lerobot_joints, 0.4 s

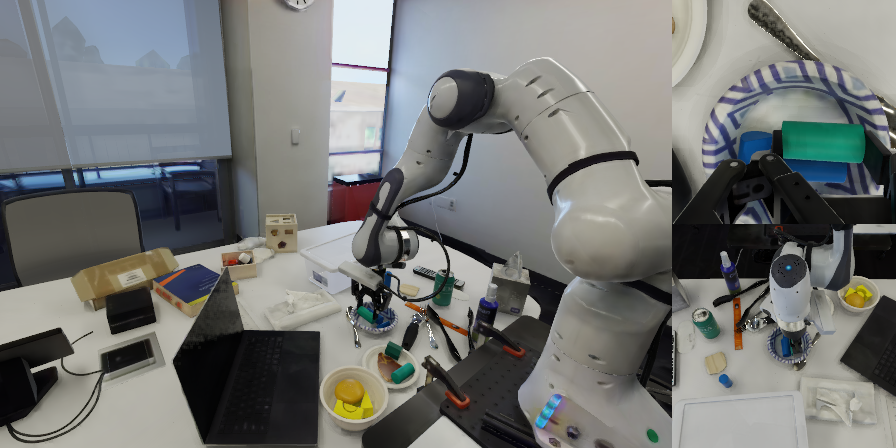R joints -13 48 5 -119 3 167 68, 538 -57 48, 0 9 -100, 99 15 1, 60. Camera -69 565 673, 73 -58 -36, -61 -79 3
{"j1.pos": -12.6, "j2.pos": 48.1, "j3.pos": 4.8, "j4.pos": -119.4, "j5.pos": 2.8, "j6.pos": 167.2, "j7.pos": 68.1, "grip.pos": 69}

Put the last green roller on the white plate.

{"j1.pos": -15.7, "j2.pos": 36.8, "j3.pos": 8.2, "j4.pos": -125.7, "j5.pos": -1.6, "j6.pos": 158.2, "j7.pos": 55.8, "grip.pos": 23}
